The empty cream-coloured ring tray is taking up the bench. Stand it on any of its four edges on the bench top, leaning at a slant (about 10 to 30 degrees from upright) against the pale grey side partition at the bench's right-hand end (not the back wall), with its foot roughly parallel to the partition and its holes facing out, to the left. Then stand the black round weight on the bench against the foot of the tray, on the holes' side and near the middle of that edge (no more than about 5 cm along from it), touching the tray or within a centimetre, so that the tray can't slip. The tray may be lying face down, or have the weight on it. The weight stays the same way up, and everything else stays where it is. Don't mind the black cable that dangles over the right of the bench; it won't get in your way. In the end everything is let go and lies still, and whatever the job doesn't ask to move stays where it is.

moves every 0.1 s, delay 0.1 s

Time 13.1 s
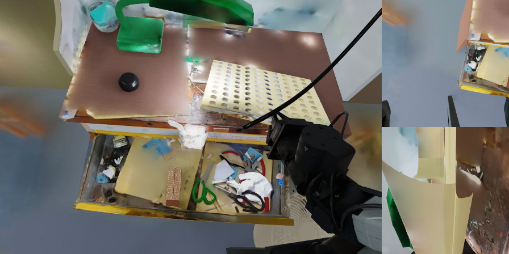C562 R556615316495540591498591460014 L402563292498589546599497510098

R500479503502502499490
R500482505504502500490
R500483506504502501490
R500483506504502501490
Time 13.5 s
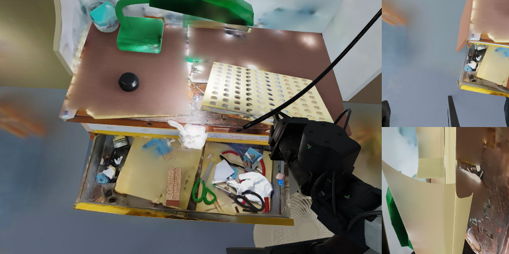C562 R556613315495542590499591458014 L402563292498589546599497510098

R500483506504502501490
R500484505505502501490
R500485505505502501490
R500486504505502501490
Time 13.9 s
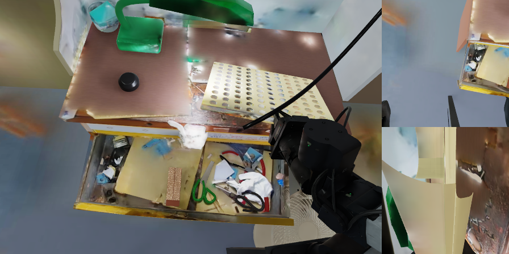C562 R556613315496543590500590457014 L402563292498589546599497510098

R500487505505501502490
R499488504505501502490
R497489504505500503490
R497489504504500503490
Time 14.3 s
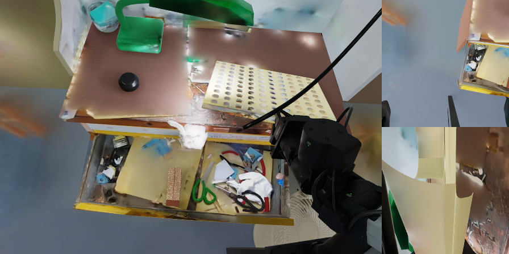C562 R557612315498543590500590457014 L402563292498589546599497510098

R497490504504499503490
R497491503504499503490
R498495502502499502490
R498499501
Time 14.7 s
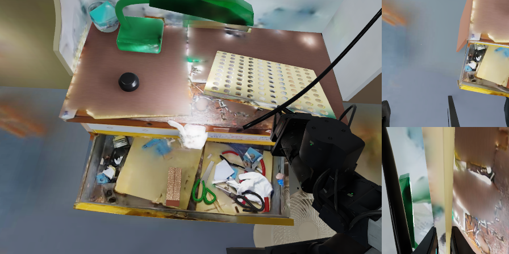C562 R556608317497537593497593463007 L402563292498589546599497510098

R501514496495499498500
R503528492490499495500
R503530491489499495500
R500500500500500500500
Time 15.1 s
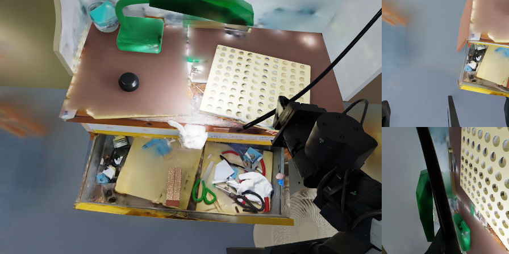C562 R555603319496530595494595469000 L402563292498589546599497510098

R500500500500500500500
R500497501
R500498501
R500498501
